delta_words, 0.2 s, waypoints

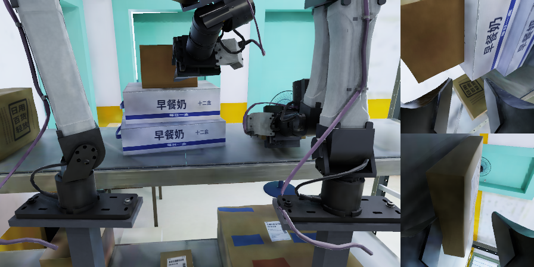R 242 225 759, -22 32 92, -2 -95 33, 62. L -55 50 676, -19 54 82, 11 84 -53, 42. Camera 280, 0 30 95, 100 1 0

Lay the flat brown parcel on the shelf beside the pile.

R right 8 up 3 near 33 tipnear 13 cw 3 tipleft 4 open 24 L down 1 cw 1 close 1
